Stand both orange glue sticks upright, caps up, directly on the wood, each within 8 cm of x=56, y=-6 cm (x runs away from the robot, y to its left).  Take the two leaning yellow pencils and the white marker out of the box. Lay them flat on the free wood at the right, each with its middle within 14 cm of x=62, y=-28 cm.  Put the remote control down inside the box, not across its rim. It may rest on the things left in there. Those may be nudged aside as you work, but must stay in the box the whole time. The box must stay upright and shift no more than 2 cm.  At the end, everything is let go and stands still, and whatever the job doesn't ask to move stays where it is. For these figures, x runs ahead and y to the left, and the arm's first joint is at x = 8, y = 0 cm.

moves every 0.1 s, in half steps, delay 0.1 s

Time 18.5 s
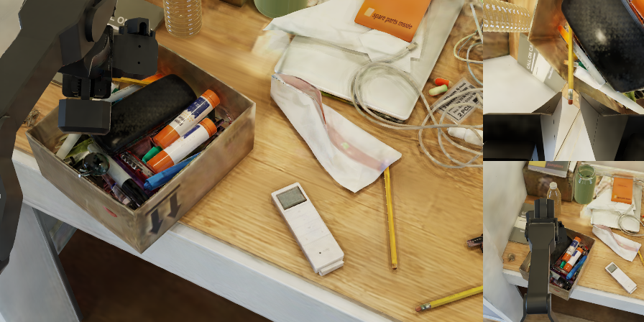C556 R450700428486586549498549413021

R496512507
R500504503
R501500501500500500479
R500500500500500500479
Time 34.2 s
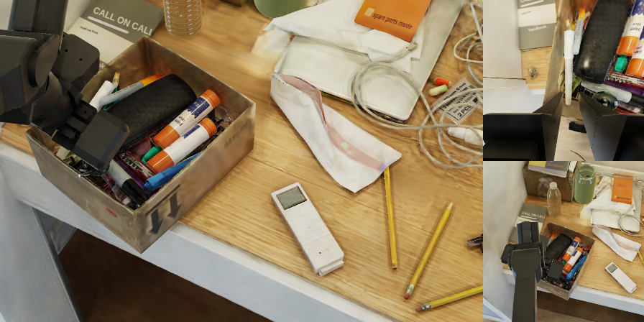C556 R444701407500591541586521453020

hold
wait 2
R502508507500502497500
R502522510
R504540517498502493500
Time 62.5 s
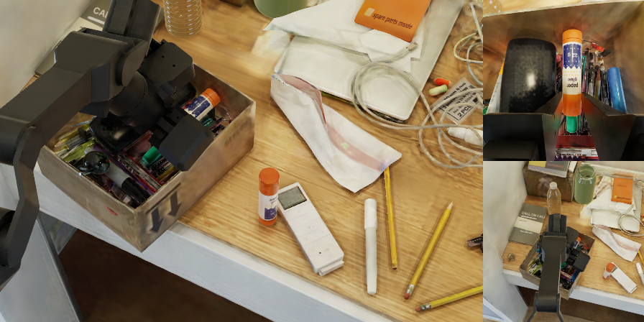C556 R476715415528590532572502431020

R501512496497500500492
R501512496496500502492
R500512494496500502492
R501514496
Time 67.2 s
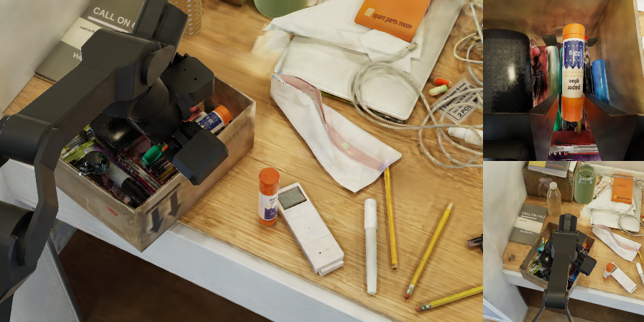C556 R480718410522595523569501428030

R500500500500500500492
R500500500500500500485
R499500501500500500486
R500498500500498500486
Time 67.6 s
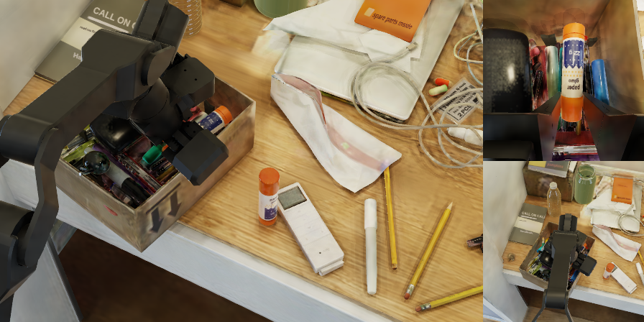C556 R480718410522595523569501428023

R500500500500500500487
R500500500500500500492
R501500501500500500492
R501500501500500500492
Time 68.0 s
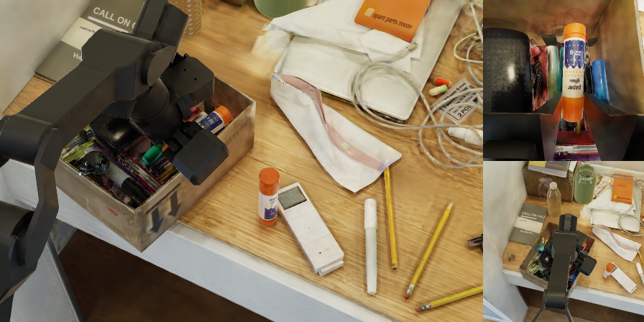C556 R480718410522595523570501428022

hold
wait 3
R496488496
R493472493
R489448488504502501490
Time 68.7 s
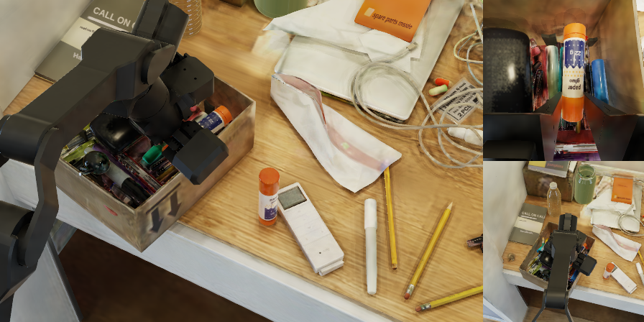C556 R480716410522595522570501428022

R489430485510506501490
R491420484523512504490
R493418483532518507490
R496436486526516507490
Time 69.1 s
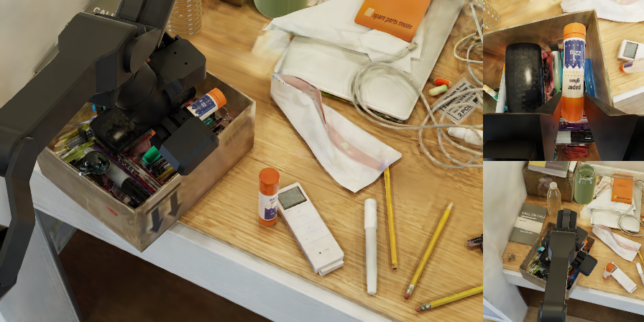C556 R478702407522593531565510425022

R497456492519510506490
R497482497509504502490
R499496499
hold
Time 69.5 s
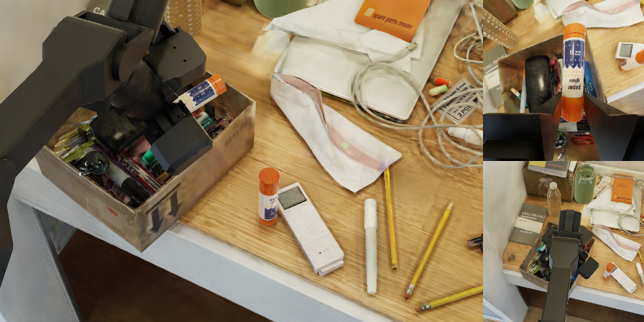C556 R478695406521589540560520422022

hold
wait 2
R505494497507510504490
R509490492515522510490
R519482485530546521490
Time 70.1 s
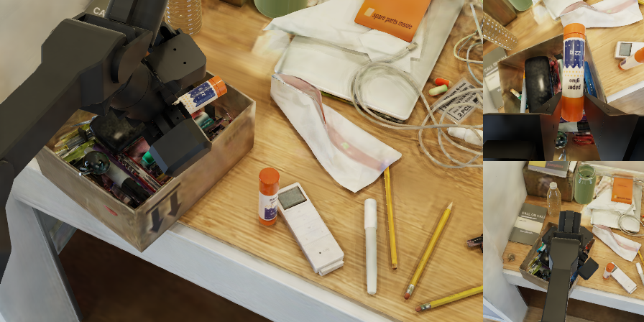C556 R478694405522589541556523420022

R526476480540562530490
R531470477548574540490
R534468474552576544490
R534468471555574546490
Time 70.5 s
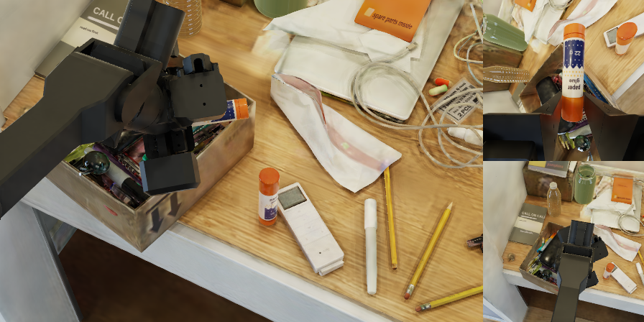C556 R484689402525580554510553416021

R534470471557572550490
R534476471559568555490
R535478470560566556490
R535486467561562557490
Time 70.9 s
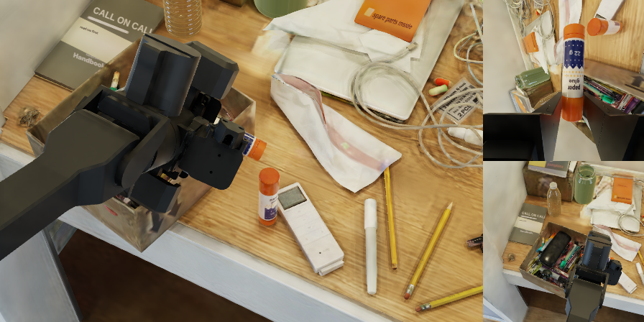C556 R491683396531566569451573452021

R532490467563558559490
R532500464564552560490
R532504464566548561490
R532518467563540559490
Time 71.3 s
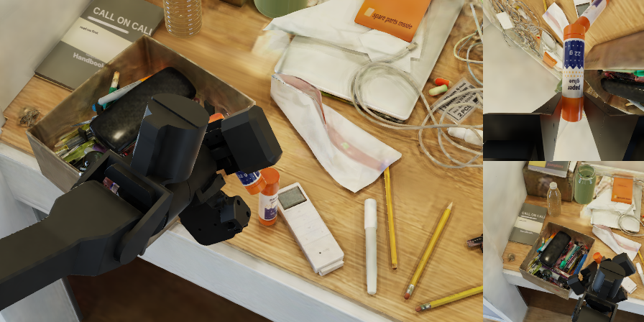C556 R498682389538548579416553509021

R534530471560536556490
R527558481548526542490
R522578493536518532490
R514588499522510520490
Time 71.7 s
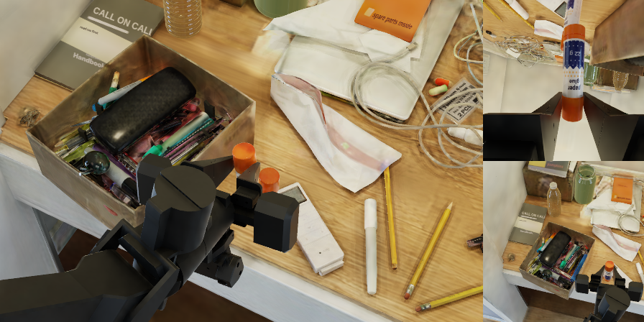C556 R504690384544531584410512543021

R511586502513506512490
R507574504506504505490
R503562503
R500542503
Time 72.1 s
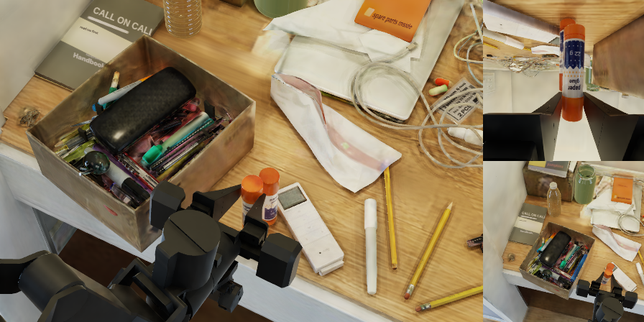C556 R506706385546527585412502547021

R499530501
R500514500
hold
hold
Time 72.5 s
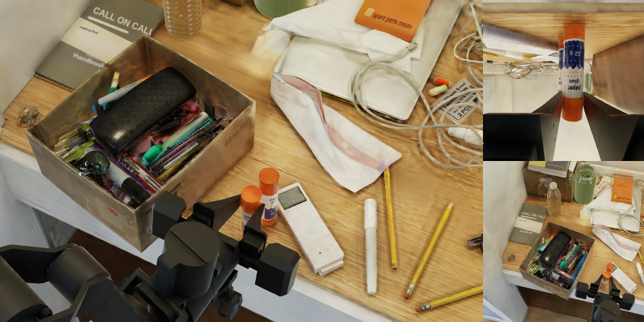C556 R506711385546527585412502547021

hold
hold
R500500500500498500523
R501500499500500500523
R501500501500500500516
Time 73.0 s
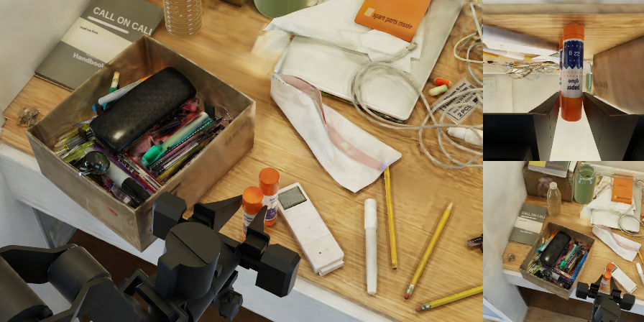C556 R506711385546528585412502547036

hold
hold
hold
hold
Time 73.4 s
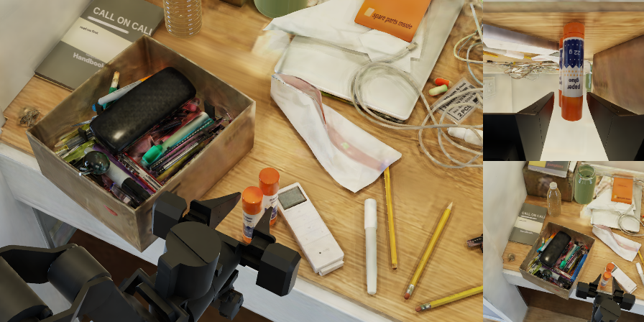C556 R506711385546527585412502547041

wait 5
R497486495
R492470488
R491446484488500492500
R489432482479498484500
R495426488458492468500
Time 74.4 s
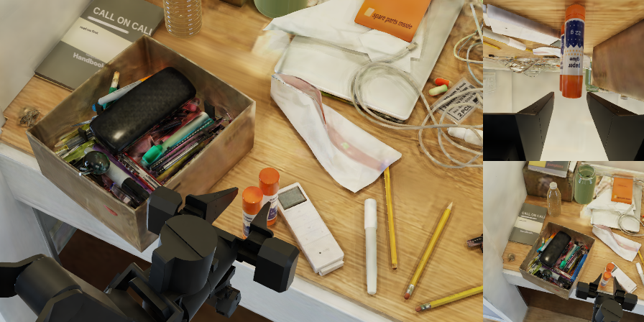C556 R505703383546530584412506547041

R498434493444486458500
R507450495433476446500
R511466497430468440500
R515480498430460440500
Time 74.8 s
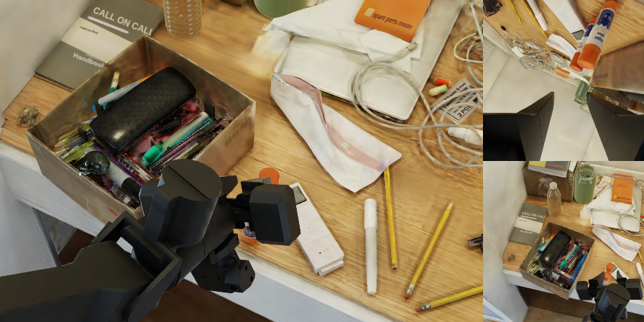C556 R505692382547546575415548524041

R518486497429456442500
R518490497432450445517
R518492497432448447517
R518494497433444449507
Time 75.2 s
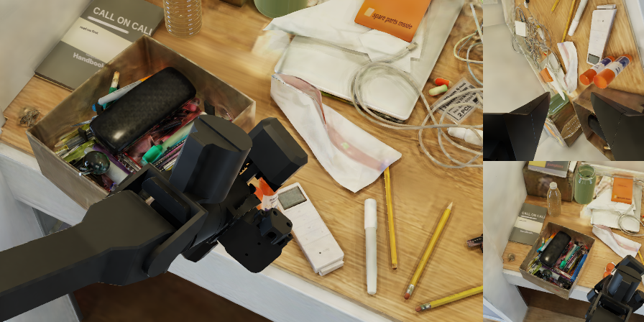C556 R508689381545561565443576469056

R520496499433438452500
R520500499435434456500
R521500497438434458500
R518500497440430460500
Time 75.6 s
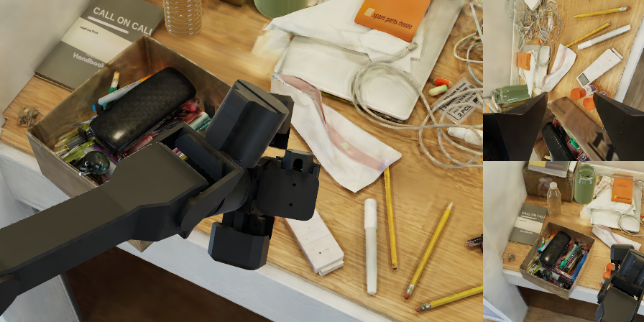C556 R512689381540574555492562422058

R520500496441428464500
R520502499443422468500
R521504497443420471500
R520506499447418475500
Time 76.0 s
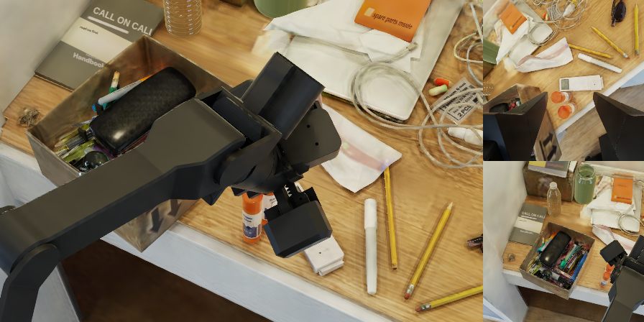C556 R516689381533584543548524416058

R520508499450416477500
R518512500456414483500
R520516502460412488500
R520524502466408494500
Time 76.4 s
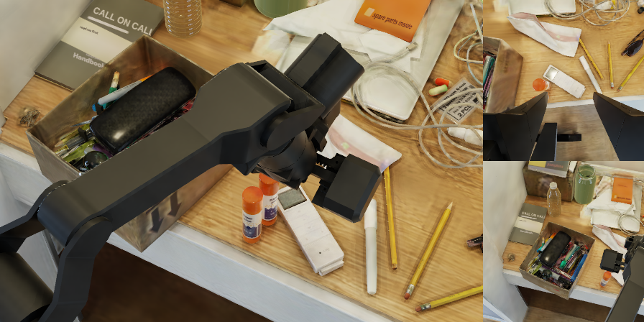C556 R520691380523592532589493456058

R519530503470406498500
R516550509488416505500
R514564515502428513500
R509578516514448518500
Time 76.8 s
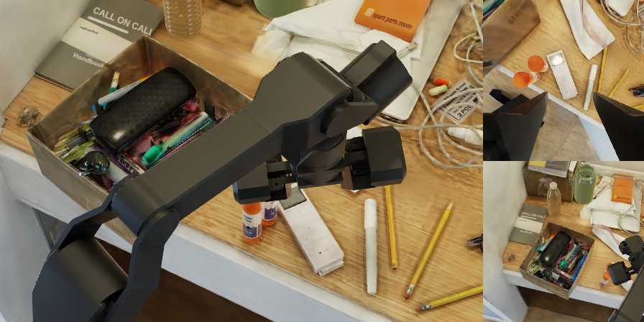C556 R524699381504596528598492516058

R508578515521460519500
R505558512516476515500
R502538510513484509500
R502514504506494502500
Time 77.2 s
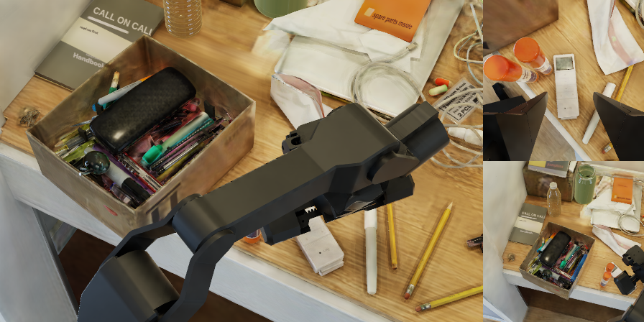C556 R525713384485592537592500539058

hold
hold
hold
hold
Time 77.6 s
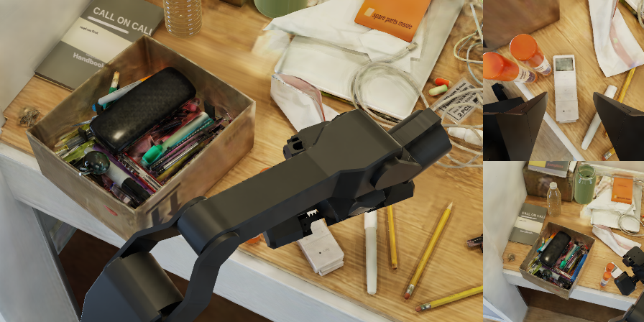C556 R525714384484591539592499540058

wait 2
R500514500499500501500
R497530500498500506500
R499550499496500507500
R499562501496500507500
R499558501
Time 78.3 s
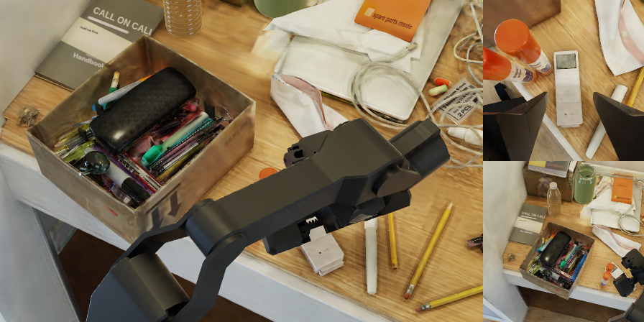C556 R525721384481591537592503540058

R499550501
R501536501
R501526501
R501512501
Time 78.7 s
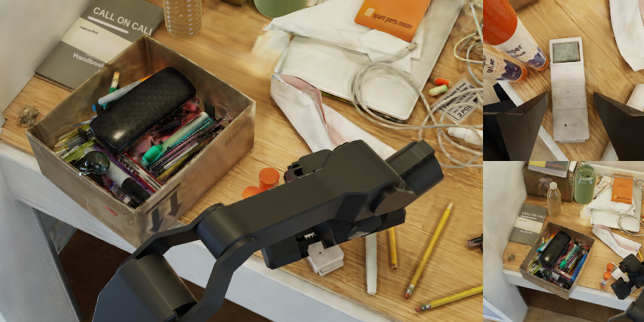C556 R525730384480591536592505540058

R500506500
R500500500500500500460
R500502500500500500460
R500502500499500501460
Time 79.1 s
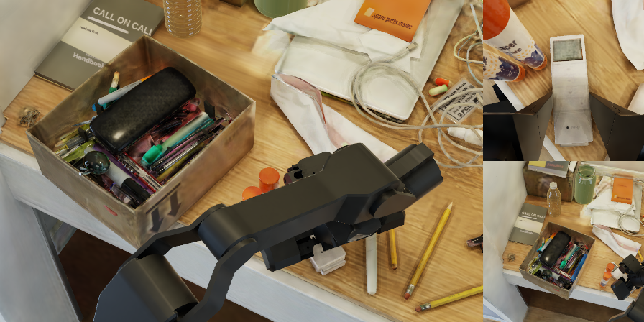C556 R525731384480591536592505540042

R500502500499500501462
R500500500500500500462
R500500500500500500462
hold
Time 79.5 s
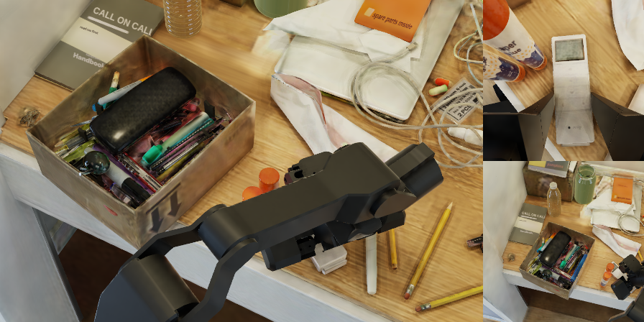C556 R525731384479591536592505540040

hold
hold
hold
R501486501500500497490
R506472502
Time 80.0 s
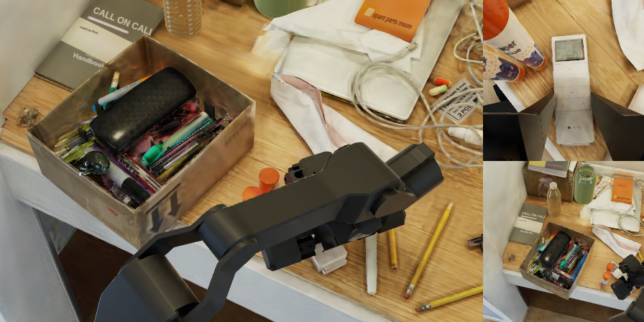C556 R525730384479591536592505540040

R510444504505500494490
R512420505509500490490
R507392504513500482490
R503374503517500478490
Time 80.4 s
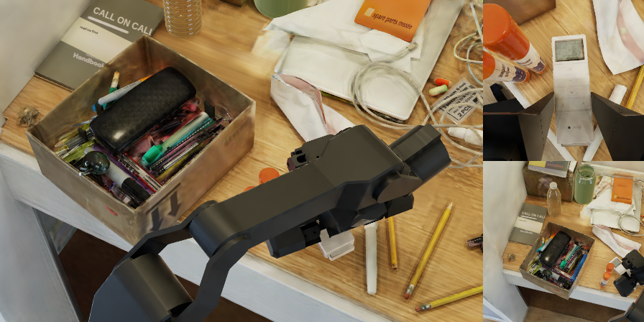C556 R527719384484591539592499539040

R500380500516500479490
R500396500513500482490
R499428501509500487490
R500450500508500491490
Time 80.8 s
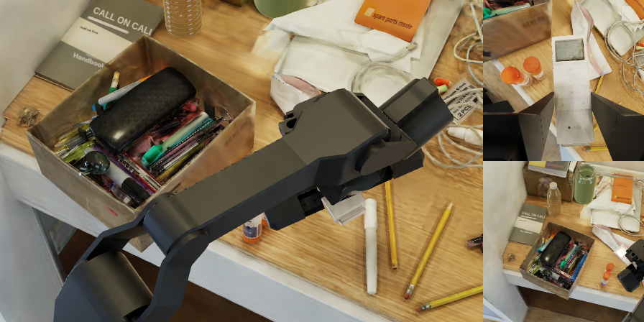C556 R527697385496588548591483538040

R500476500
R500490500
hold
hold
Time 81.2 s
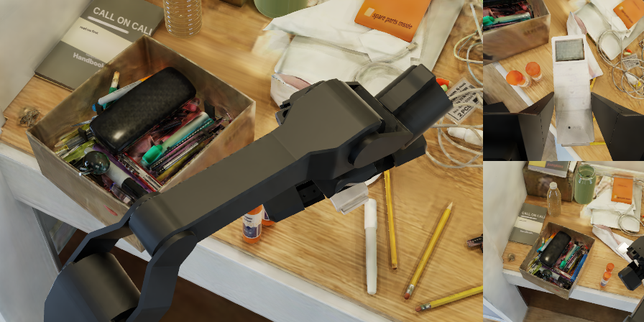C556 R527693385498587550590480538040

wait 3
R489500503497508503490
R479500508495516506490
R457502515494530510490
R446502519494542513490
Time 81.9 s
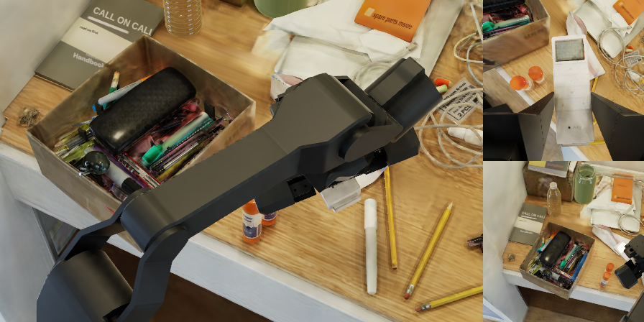C556 R524693386500588548593483532040

R428504527494556516490
R415504532494564519490
R406504534497570519490
R403502534501572517490
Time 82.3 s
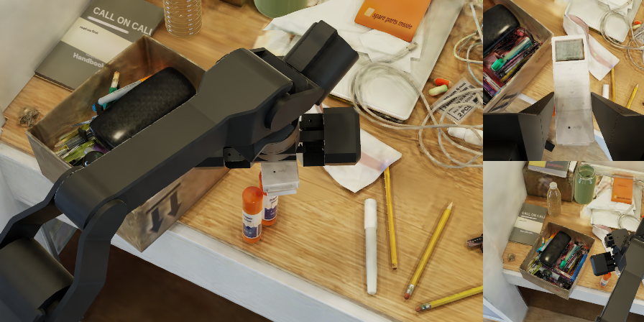C556 R509693392508591542600494494040

R403502534506574514490
R402502536512574513490
R406508537515570513490
R410512535516566512490
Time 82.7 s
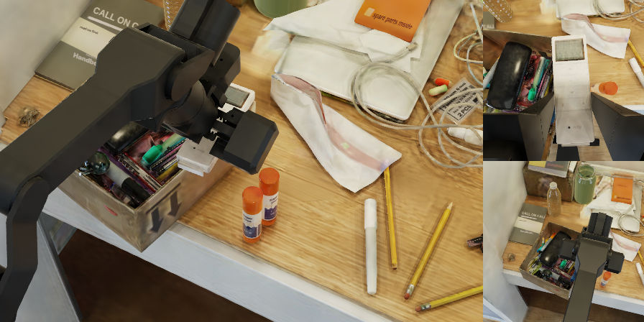C556 R489693399520590538584504446040

R433532534510550509490
R451546534503534508490
R479566530492516506490
R493578526485506505490
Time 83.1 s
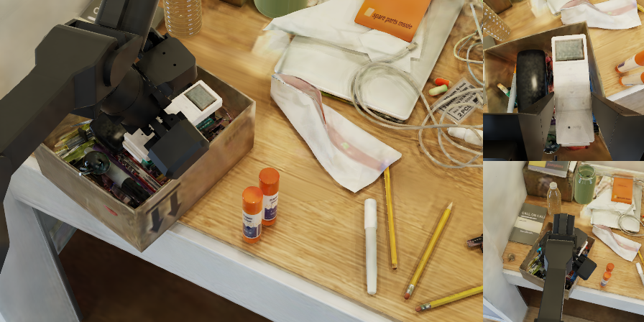C556 R476700406526590535563511423039

R503572518489500503490
R505562512
R503540505
R500528503
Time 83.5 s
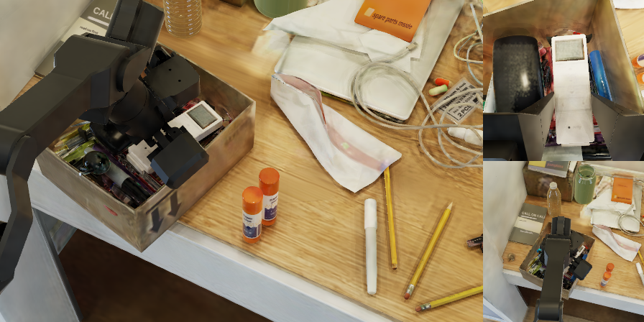C556 R476714409525592529562508422039

R500512500
R500504500
hold
hold
